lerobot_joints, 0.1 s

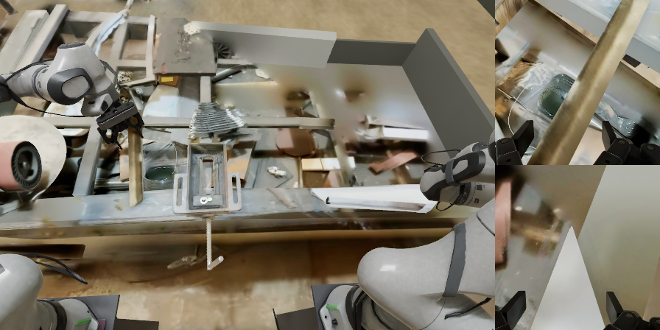R joints -39 29 -12 -131 -29 178 50, 391 -850 281, 11 -32 -94, -94 -33 0, 88. L joints 53 65 -70 -103 48 110 109, 574 303 331, -24 -22 -94, -61 79 -3, 78. Camera -16 -14 1152, 51 -11 -85, -6 -99 9
{"right_j1.pos": -38.8, "right_j2.pos": 29.5, "right_j3.pos": -12.1, "right_j4.pos": -130.7, "right_j5.pos": -29.1, "right_j6.pos": 177.8, "right_j7.pos": 50.4, "right_grip.pos": 100, "left_j1.pos": 53.1, "left_j2.pos": 65.2, "left_j3.pos": -69.8, "left_j4.pos": -102.9, "left_j5.pos": 48.0, "left_j6.pos": 110.2, "left_j7.pos": 108.8, "left_grip.pos": 88}

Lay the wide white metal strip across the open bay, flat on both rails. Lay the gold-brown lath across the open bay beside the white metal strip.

{"right_j1.pos": -38.8, "right_j2.pos": 29.5, "right_j3.pos": -12.1, "right_j4.pos": -130.7, "right_j5.pos": -29.1, "right_j6.pos": 177.8, "right_j7.pos": 50.4, "right_grip.pos": 100, "left_j1.pos": 47.0, "left_j2.pos": 66.7, "left_j3.pos": -68.4, "left_j4.pos": -96.0, "left_j5.pos": 48.8, "left_j6.pos": 102.5, "left_j7.pos": 122.3, "left_grip.pos": 88}
